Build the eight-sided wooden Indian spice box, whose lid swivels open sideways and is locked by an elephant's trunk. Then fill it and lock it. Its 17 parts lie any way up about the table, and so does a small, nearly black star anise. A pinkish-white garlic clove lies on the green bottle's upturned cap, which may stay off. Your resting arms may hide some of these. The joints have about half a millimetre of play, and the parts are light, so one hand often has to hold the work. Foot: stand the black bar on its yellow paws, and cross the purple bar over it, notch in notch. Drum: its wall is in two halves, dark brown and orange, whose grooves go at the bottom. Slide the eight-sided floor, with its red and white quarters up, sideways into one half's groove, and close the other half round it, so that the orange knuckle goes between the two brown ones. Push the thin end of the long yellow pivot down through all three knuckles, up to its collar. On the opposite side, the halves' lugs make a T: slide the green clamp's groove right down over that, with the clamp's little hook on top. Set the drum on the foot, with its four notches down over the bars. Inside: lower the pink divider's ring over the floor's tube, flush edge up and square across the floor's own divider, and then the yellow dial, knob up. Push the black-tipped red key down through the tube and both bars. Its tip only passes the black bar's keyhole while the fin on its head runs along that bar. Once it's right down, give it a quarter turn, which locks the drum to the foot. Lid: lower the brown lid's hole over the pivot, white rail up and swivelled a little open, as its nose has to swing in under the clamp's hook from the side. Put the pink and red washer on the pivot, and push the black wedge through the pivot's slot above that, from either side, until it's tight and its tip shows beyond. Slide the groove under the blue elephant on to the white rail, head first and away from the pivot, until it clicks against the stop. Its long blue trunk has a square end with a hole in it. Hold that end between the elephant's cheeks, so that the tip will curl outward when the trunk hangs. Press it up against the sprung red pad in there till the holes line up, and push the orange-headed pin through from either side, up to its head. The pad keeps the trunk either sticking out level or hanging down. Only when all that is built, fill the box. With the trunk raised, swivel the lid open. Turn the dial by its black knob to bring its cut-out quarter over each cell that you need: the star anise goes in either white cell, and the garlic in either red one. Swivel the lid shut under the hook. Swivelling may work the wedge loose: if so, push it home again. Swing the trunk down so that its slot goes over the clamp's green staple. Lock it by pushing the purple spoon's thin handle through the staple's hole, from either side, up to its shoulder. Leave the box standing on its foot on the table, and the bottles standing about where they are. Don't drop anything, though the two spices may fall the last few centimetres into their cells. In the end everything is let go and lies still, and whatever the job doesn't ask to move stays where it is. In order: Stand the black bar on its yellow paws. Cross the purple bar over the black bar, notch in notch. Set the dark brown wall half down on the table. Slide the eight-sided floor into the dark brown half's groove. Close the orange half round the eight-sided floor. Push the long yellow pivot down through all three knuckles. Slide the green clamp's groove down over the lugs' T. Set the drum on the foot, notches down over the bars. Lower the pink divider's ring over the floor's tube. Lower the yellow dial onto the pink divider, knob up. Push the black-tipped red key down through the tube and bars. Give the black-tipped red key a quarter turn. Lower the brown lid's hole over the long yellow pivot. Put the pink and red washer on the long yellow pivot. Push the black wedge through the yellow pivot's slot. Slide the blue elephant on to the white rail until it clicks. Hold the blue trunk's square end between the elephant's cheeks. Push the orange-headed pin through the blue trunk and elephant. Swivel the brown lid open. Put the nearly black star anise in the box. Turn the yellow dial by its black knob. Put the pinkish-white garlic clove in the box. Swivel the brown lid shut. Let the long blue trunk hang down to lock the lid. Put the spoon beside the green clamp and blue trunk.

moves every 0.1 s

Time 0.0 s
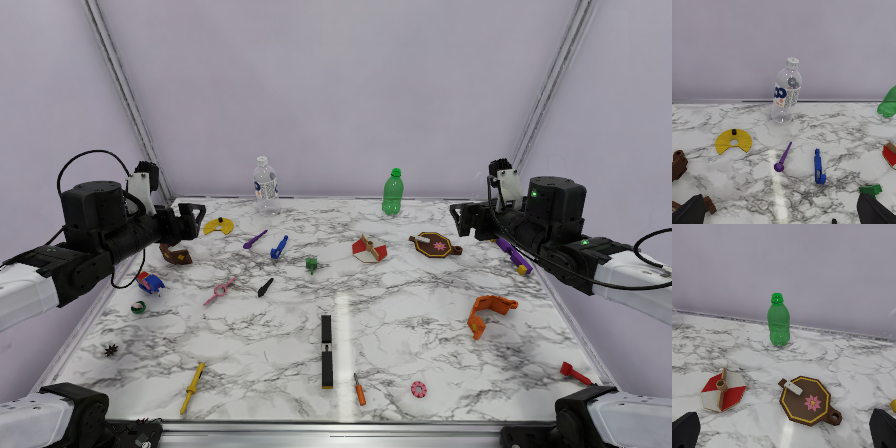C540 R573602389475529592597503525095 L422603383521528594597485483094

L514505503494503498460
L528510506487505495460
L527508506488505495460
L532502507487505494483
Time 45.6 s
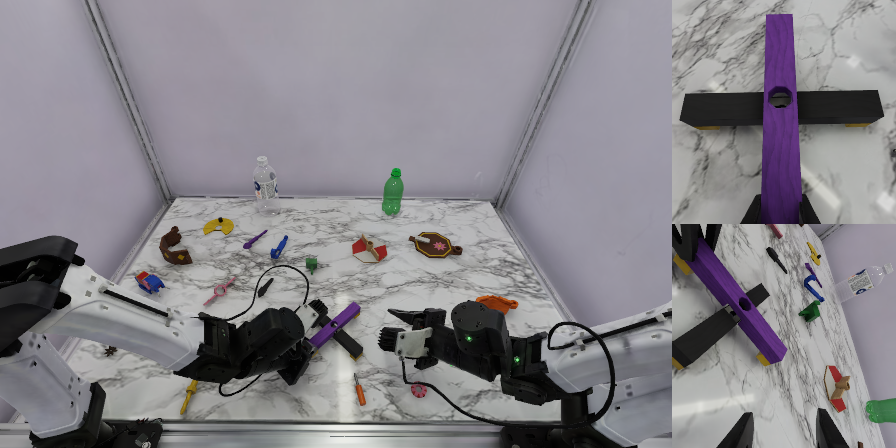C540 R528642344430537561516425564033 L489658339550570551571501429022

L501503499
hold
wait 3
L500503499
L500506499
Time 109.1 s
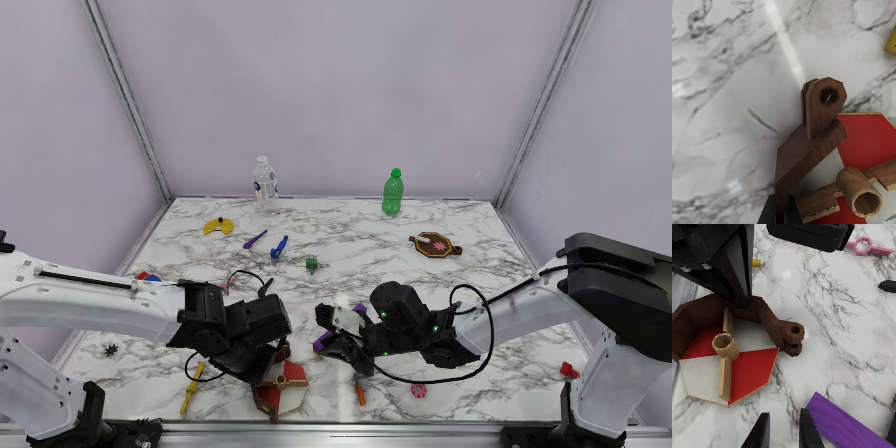C540 R496649335416552514516500599014 L464657327510596525592501461007

R515493528498513495500
R516493529499512494500
R517492531500512494500
R520487539501513493500
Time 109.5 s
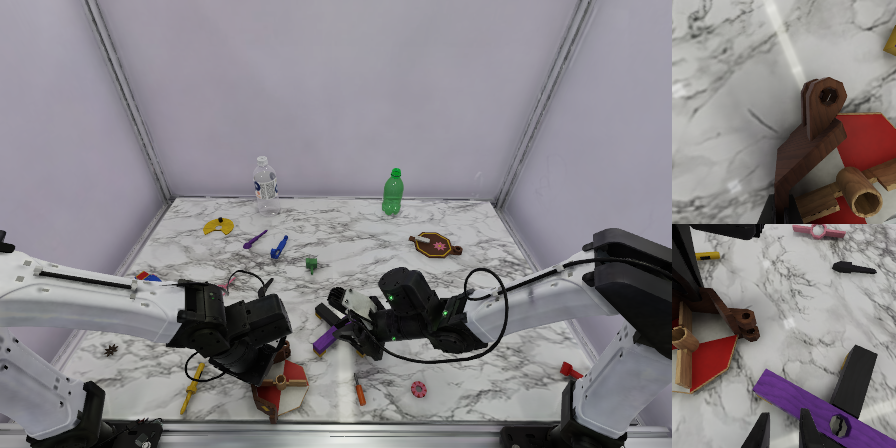C540 R502647344421557524529500596014 L464657327510596525592501461007

R514487532502511495500
R516488530503509494509
R520493529503507491509
R527494535503508488506
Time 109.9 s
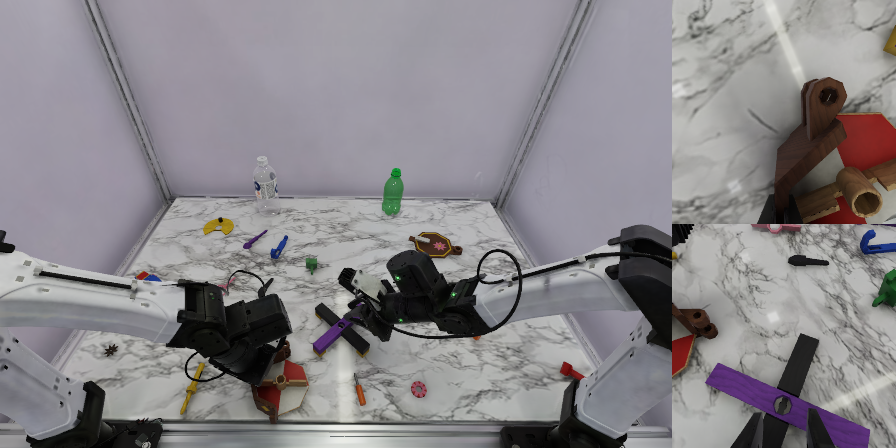C540 R509645353427560533539497592022 L464657327510596525592501461007

R521493530504506491500
R522495527505502488500
R525499524505500486500
R531500530505499482500
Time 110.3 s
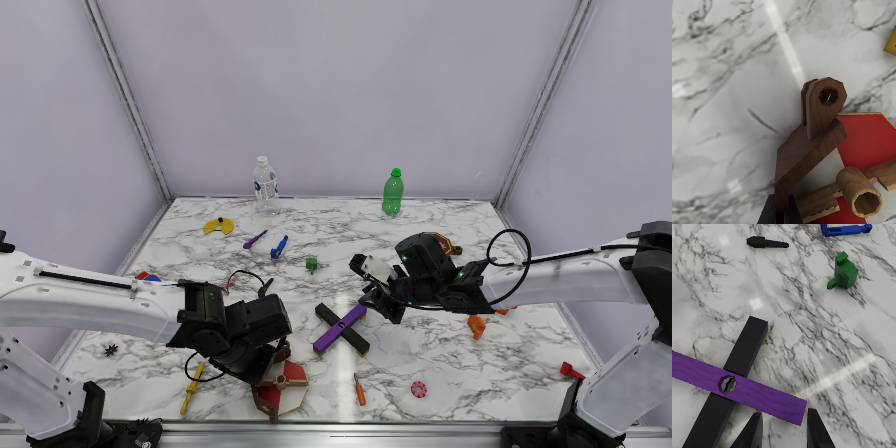C540 R517644362436566538544491589022 L464657327510596525592501461007

R523498523505499486500
R525500520504496485500
R528503518503493483500
R532503521503493482500
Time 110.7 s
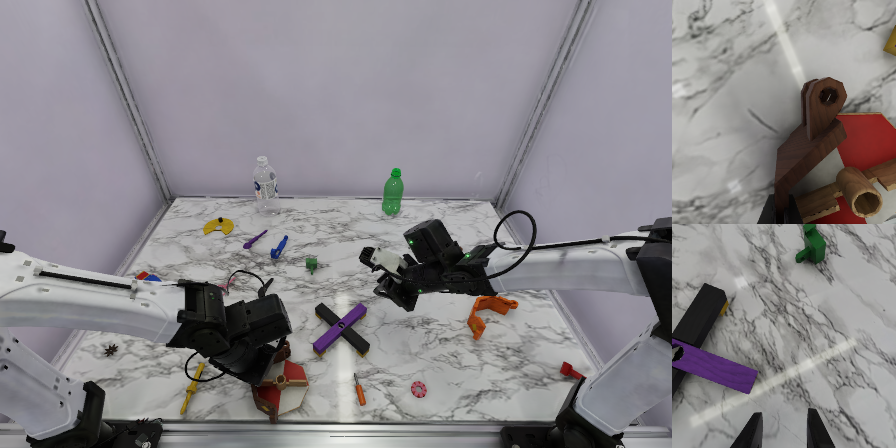C540 R526644369445573541542482589022 L464657327510596525592501461007

R536502522502491481500
R537505517501489480500
R536508513499488480500
R539509510497486481500
